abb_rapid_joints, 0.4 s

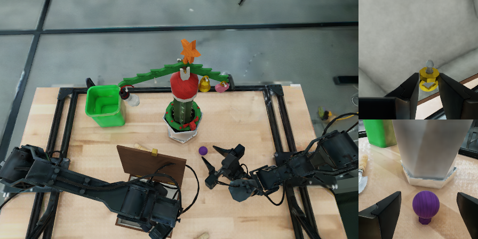R joints 19 105 18 54 62 29, 54 -137 63, 71 65 -26, 68 -73 1, 57. L joints -16 116 98 -70 12 -64, -157 89 116, -21 2 -98, -67 -73 13, 18. Camera -149 -7 843, 40 -2 -91, -3 -100 1
T_ROB_R: MoveAbsJ [19.4,104.7,18.0,53.8,62.2,29.1], vmax, fine, tool0;
T_ROB_R: g_MoveTo 56.5;
T_ROB_L: MoveAbsJ [-16.2,115.8,98.0,-69.5,12.2,-64.1], vmax, fine, tool0;
T_ROB_L: g_MoveTo 17.9;

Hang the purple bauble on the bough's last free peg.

T_ROB_R: MoveAbsJ [15.0,115.9,20.3,66.0,59.1,25.8], vmax, fine, tool0;
T_ROB_R: g_MoveTo 56.9;
T_ROB_L: g_MoveTo 11.2;
